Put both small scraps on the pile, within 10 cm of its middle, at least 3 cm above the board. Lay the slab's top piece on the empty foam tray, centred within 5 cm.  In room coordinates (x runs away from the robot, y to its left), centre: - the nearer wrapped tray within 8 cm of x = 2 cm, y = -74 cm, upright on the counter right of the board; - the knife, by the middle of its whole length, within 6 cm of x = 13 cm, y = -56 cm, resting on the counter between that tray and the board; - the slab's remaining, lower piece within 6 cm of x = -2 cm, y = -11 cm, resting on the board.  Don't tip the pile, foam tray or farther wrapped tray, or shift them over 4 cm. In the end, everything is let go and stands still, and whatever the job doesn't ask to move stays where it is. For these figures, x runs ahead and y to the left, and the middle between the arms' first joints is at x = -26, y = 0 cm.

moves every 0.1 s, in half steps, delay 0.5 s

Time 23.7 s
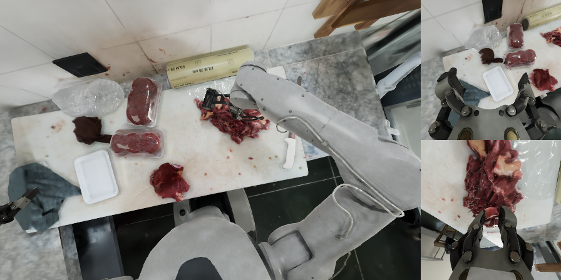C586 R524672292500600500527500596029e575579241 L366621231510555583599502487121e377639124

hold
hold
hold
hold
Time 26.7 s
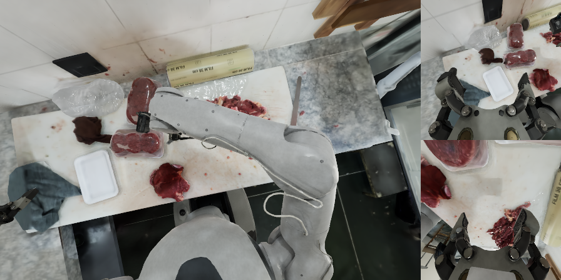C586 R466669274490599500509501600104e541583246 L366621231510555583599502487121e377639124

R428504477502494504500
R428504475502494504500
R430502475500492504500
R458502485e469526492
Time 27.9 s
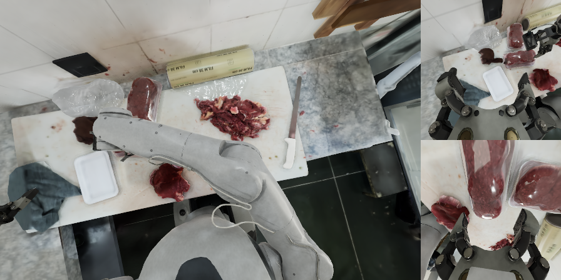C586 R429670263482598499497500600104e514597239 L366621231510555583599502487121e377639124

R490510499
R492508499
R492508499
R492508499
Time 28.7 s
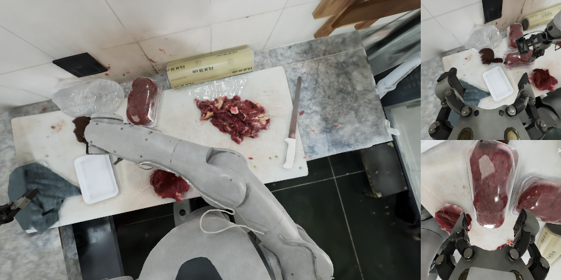C586 R422673261481598499496500600104e507601235 L366621231510555583599502487121e377639124

R502502504
hold
hold
hold
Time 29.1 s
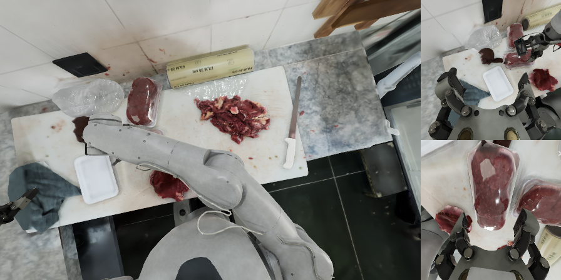C586 R421674260482598499496500600104e506603234 L366621231510555583599502487121e377639124

hold
R496518498
R492538497
R491548493
R491548491
R493546491
R497546494e496550502
R497536494e498542500
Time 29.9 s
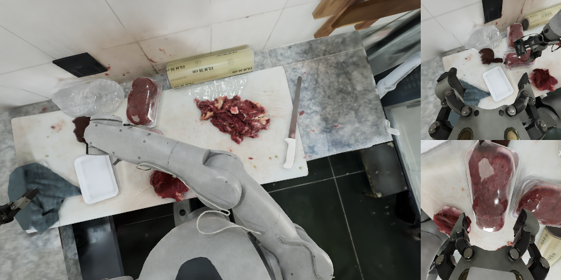C586 R421676261482598500496499600104e505604234 L366621231510555583599502487121e377639124

R499528494
R500514500498502500460
R500504502500502500460
R500502500500500500460
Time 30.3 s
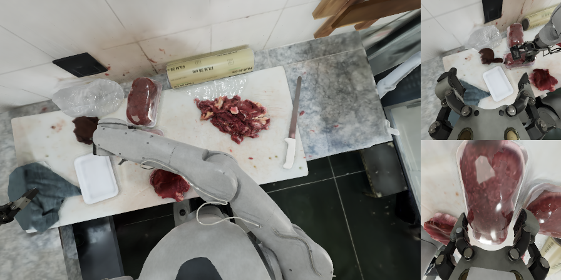C586 R420686261483598501495498600104e504612235 L366621231510555583599502487121e377639124

R500502500500500500460
R500502500500500500460
R500502500500500500460
R500502500500500500460
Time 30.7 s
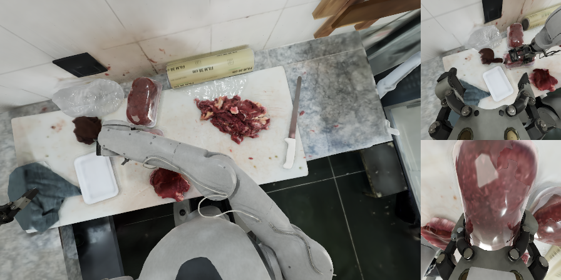C586 R420690260482598500496499600099e504617235 L366621231510555583599502487121e377639124

R500492500
R500480500
R500454500
R496428503
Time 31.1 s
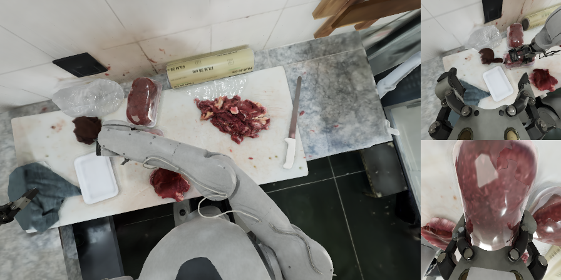C586 R420690260482598500496499600096e504617235 L366621231510555583599502487121e377639124

R495448507
R495476505
R500492504
R500492504
R498492504
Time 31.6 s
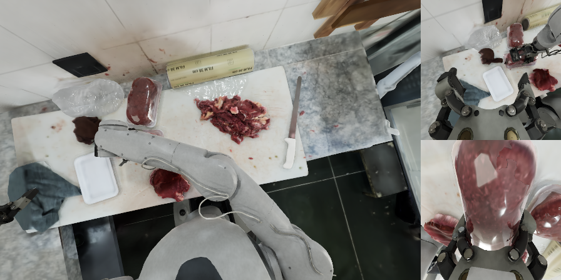C586 R420685259484599499495500600095e504615235 L366621231510555583599502487121e377639124

R498492502
R498494502
R498496502
hold
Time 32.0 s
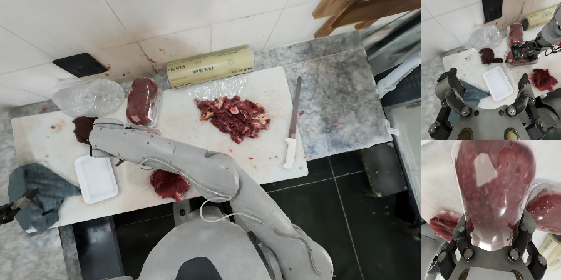C586 R420682259483599500495499600095e504612235 L366621231510555583599502487121e377639124

hold
hold
hold
hold
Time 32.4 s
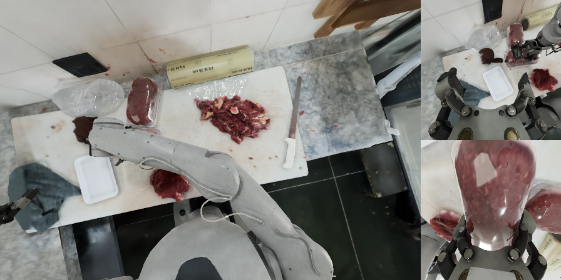C586 R420681260483598500496499600094e504612235 L366621231510555583599502487121e377639124

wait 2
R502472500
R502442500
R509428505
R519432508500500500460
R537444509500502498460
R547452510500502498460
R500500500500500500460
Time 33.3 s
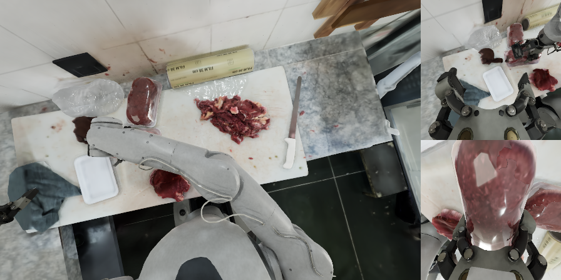C586 R420677259482598499495500600093e505610235 L366621231510555583599502487121e377639124

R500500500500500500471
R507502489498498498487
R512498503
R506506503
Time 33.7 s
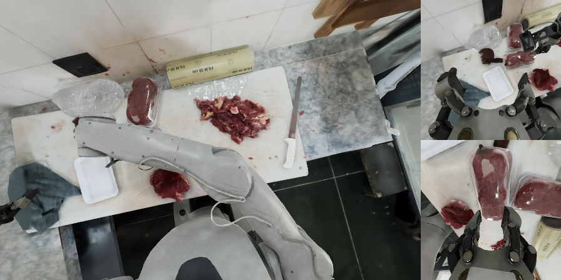C586 R424663260482598499496500600037e509603237 L366621231510555583599502487121e377639124

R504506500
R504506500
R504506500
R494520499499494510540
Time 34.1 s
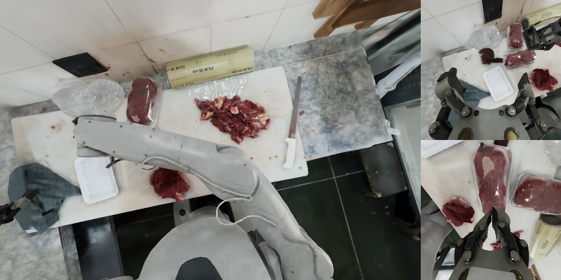C586 R425661260482598499495500600000e511602239 L366621231510555583599502487121e377639124

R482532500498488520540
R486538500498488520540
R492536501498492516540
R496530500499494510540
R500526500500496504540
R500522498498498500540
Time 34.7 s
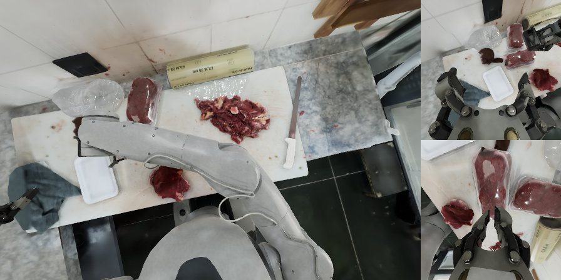C586 R423663260476597498492500600019e513602240 L366621231510555583599502487121e377639124

R500520498498500500526
R500518500500500500512
R500516500
R500514500
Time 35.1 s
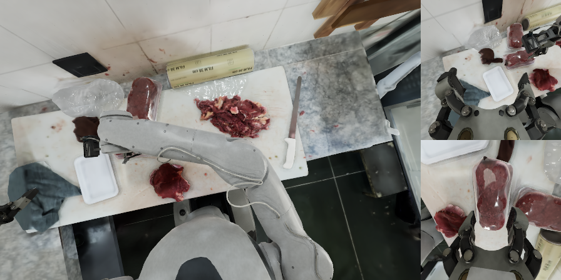C586 R420669260466594496487499599078e518606244 L366621231510555583599502487121e377639124

R500514500
R498514500
R498510500
R500506498
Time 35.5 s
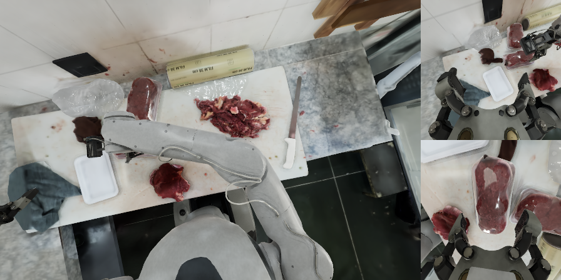C586 R420672260466594495486500599111e518608245 L366621231510555583599502487121e377639124

hold
hold
hold
hold
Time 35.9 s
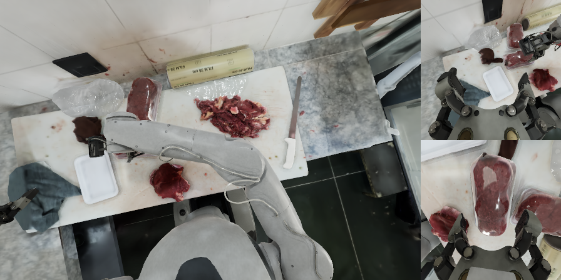C586 R420675260466594495487500599111e517609245 L366621231510555583599502487121e377639124

hold
hold
hold
hold
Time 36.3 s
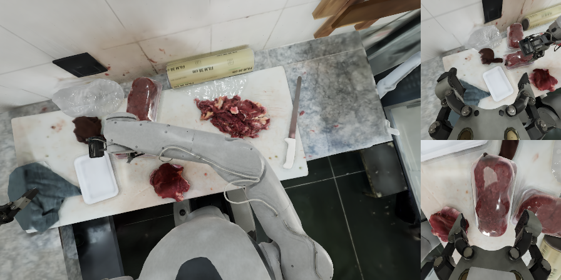C586 R420675259466594495486500599111e517609245 L366621231510555583599502487121e377639124

R500518502500498500500
R498536502500496500500
R500546500500494500500
R498546498
R500546498
R500544498
R498534496
R498524496e496528498
R498512498500498500460e498520500
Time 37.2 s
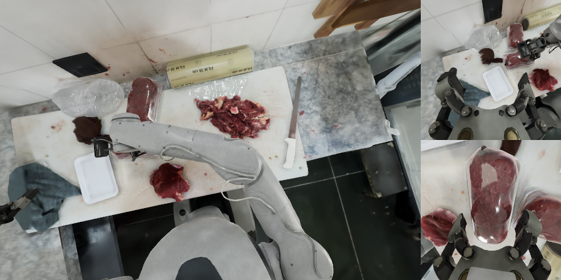C586 R420682260466594495484499599111e517612245 L366621231510555583599502487121e377639124

R497502496496500502460
R500498502498500500460
R500500500500500500460
R500500500500500500460
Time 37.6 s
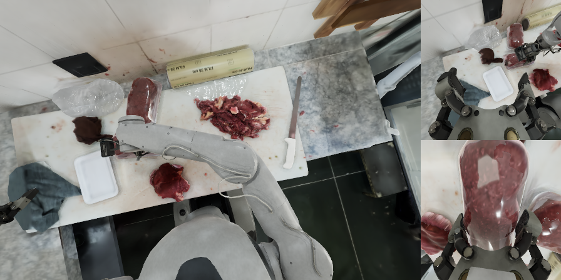C586 R420690260466594495483499599111e516616245 L366621231510555583599502487121e377639124

R500500500500500500460
R500500500500500500460
R500490500
R500478500
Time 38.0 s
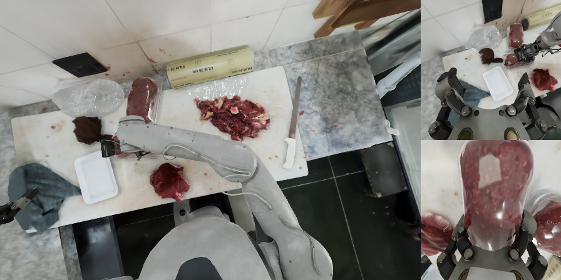C586 R420690260466594494483500598096e516618244 L366621231510555583599502487121e377639124

R498452500
R494426501
R492442503
R494472503
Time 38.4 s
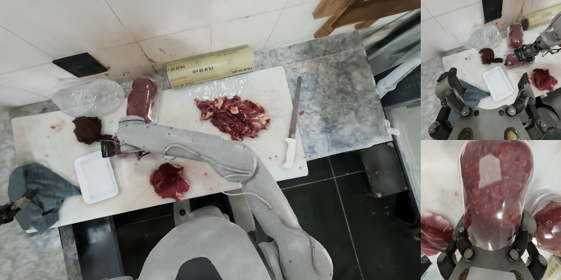C586 R420690260466594494483500598095e516618245 L366621231510555583599502487121e377639124

R496490502
R496490500
R496490500
R496490502
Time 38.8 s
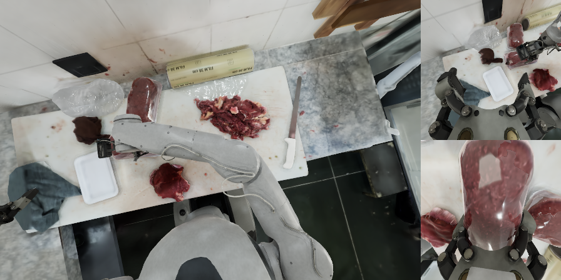C586 R421683260467594494483500598094e517615245 L366621231510555583599502487121e377639124

R496492502
R498496502
R498498500
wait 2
R500470500
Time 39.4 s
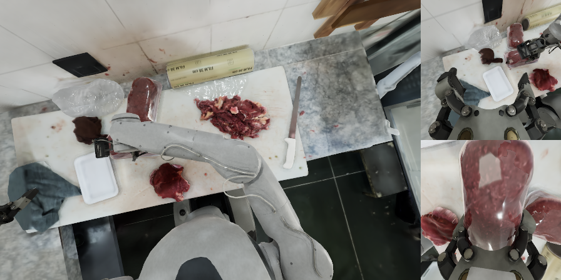C586 R421681260467594494483500598094e517614245 L366621231510555583599502487121e377639124

R500440500
R508426503
R516430504
R533440508
R545446510
R557462511500512500490
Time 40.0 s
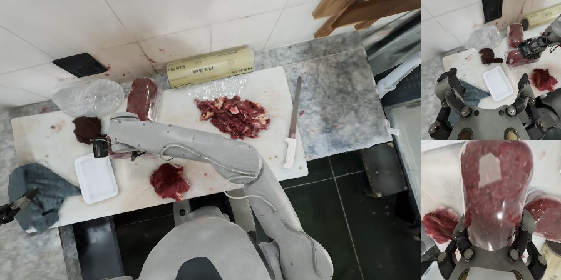C586 R421677260467594494483500599094e518612245 L366621231510555583599502487121e377639124

R561474513500520500490
R571488511500520500490
R575494511502520500490e578474518
R571496513500518500490e573476511
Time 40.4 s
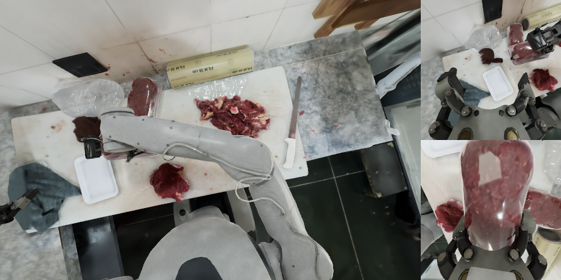C586 R425664260466594494482500598094e522605247 L366621231510555583599502487121e377639124

R575498515502516498490
R577500515502516498490
R577500513500516498490
R575500513500516500490
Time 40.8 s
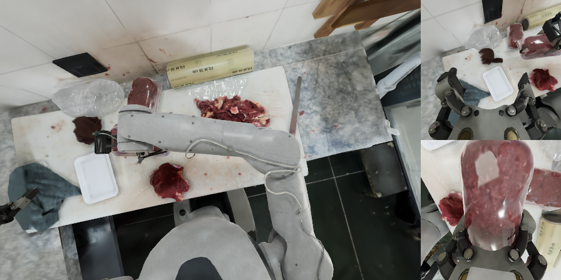C586 R437659261465594498495500600094e536601251 L366621231510555583599502487121e377639124

R577502511500516500490
R575502511500516500490
R575500511500516500490
R577500511500516500490
